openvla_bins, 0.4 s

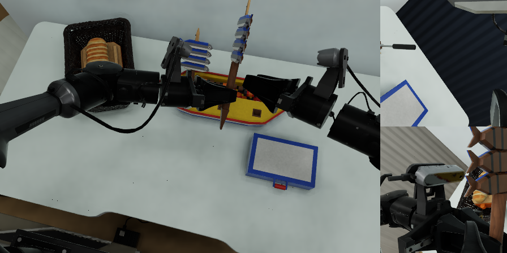R 114 -76 506, -80 -43 42, 53 -16 83, 45. L 70 -61 549, 98 3 20, 17 32 -93, 14. Camera 823, 0 -37 -93

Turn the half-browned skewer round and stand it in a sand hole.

128 128 128 128 128 128 118 128 128 128 127 128 127 0
